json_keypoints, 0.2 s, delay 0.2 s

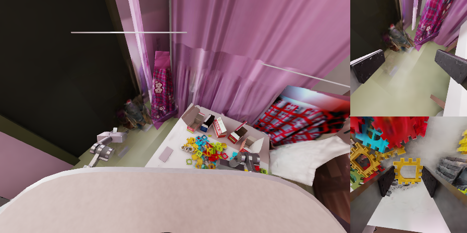R 317 -393 40, 0 0 -100, -26 -97 0, 50. L 554 424 211, 75 0 -66, 0 -100 0, 94. Base. Camera 59 -3 1037, 63 0 -78, 2 -100 2
{"right": {"points": [317.1, -393.0, 160.0, 325.6, -359.4, 39.9, 307.7, -426.8, 40.0]}, "left": {"points": [463.6, 423.9, 290.1, 554.0, 366.8, 211.4, 554.1, 480.6, 211.2]}, "base": [0.0, 0.0, 0.000]}

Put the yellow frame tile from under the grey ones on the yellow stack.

{"right": {"points": [315.8, -393.7, 179.3, 323.5, -362.5, 59.3, 307.1, -425.1, 59.4]}, "left": {"points": [463.5, 423.9, 290.1, 554.0, 366.7, 211.4, 554.1, 480.6, 211.2]}, "base": [0.0, 0.0, 0.001]}
